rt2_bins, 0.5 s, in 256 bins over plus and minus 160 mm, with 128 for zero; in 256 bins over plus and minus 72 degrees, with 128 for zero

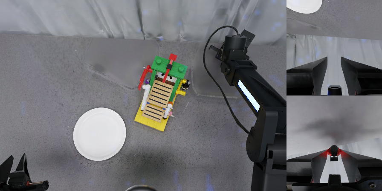R 629 -355 46, 59 -41 -69, 57 82 1, 28. L 246 282 281, 80 11 -59, -13 99 1, 27. Camera 235 0 768, 31 -1 -95, -2 -100 0

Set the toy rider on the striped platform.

0 116 165 219 156 110 114 255 128 128 128 128 128 128 173
